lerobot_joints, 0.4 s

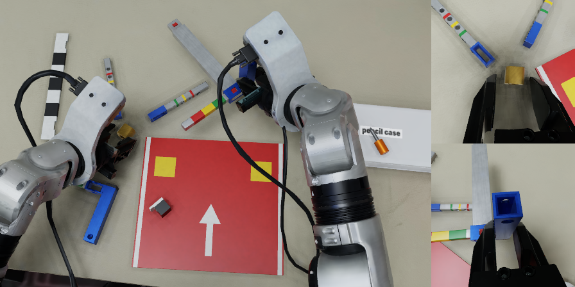R joints -65 -17 19 34 7 48 39, 420 3 91, 50 61 -61, 77 -64 0, 16. L joints -23 32 -5 -14 -32 65 -7, 325 167 20, 65 -23 -72, -34 -94 0, 36. Camera 99 -29 689, 34 8 -94, 23 -97 0
{"right_j1.pos": -65.5, "right_j2.pos": -17.0, "right_j3.pos": 18.7, "right_j4.pos": 33.6, "right_j5.pos": 6.9, "right_j6.pos": 47.8, "right_j7.pos": 38.7, "right_grip.pos": 19, "left_j1.pos": -22.9, "left_j2.pos": 32.3, "left_j3.pos": -5.1, "left_j4.pos": -13.5, "left_j5.pos": -31.7, "left_j6.pos": 64.8, "left_j7.pos": -6.8, "left_grip.pos": 43}

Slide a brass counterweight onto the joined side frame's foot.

{"right_j1.pos": -65.5, "right_j2.pos": -17.0, "right_j3.pos": 18.7, "right_j4.pos": 33.6, "right_j5.pos": 6.9, "right_j6.pos": 47.8, "right_j7.pos": 38.7, "right_grip.pos": 0, "left_j1.pos": -24.0, "left_j2.pos": 31.2, "left_j3.pos": -7.4, "left_j4.pos": -8.7, "left_j5.pos": -29.7, "left_j6.pos": 60.4, "left_j7.pos": -7.7, "left_grip.pos": 43}
